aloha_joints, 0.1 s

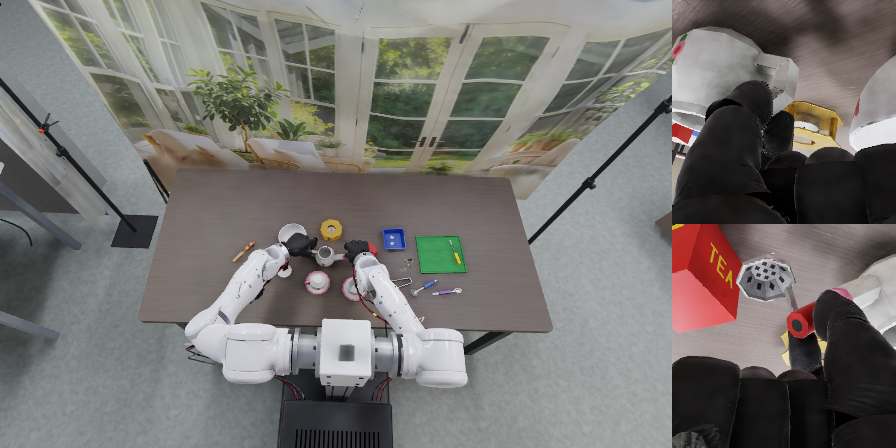R joints -87 -76 56 -101 -78 19 34, 452 -26 88, 10 59 -80, -98 22 3, 9, tips 17 -130 191, 17 -155 186, -3 -123 118, 10 -123 107, 24 -121 99. L joints 72 -51 -47 -77 40 -20 -1, 478 117 59, -10 -69 -72, 99 -14 0, 8, tips -13 131 192, -16 148 189, -28 122 116, -12 121 111, 6 120 103. Camera -155 36 1408, 49 -1 -87, 2 -100 2
[1.263, -0.893, -0.814, -1.339, 0.693, -0.341, -0.019, 0.09, -0.013, 0.131, 0.192, -0.016, 0.148, 0.189, -0.028, 0.122, 0.116, -0.012, 0.121, 0.111, 0.006, 0.120, 0.103, -1.516, -1.331, 0.973, -1.770, -1.357, 0.325, 0.602, 0.10, 0.017, -0.130, 0.191, 0.017, -0.155, 0.186, -0.003, -0.123, 0.118, 0.010, -0.123, 0.107, 0.024, -0.121, 0.099]

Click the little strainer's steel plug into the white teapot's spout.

[1.263, -0.893, -0.814, -1.339, 0.693, -0.341, -0.019, 0.00, -0.013, 0.131, 0.192, -0.016, 0.149, 0.190, -0.028, 0.122, 0.116, -0.012, 0.121, 0.111, 0.006, 0.120, 0.103, -1.512, -1.343, 0.965, -1.753, -1.363, 0.330, 0.594, 0.00, 0.017, -0.131, 0.191, 0.017, -0.155, 0.186, -0.003, -0.123, 0.118, 0.010, -0.123, 0.107, 0.024, -0.121, 0.099]
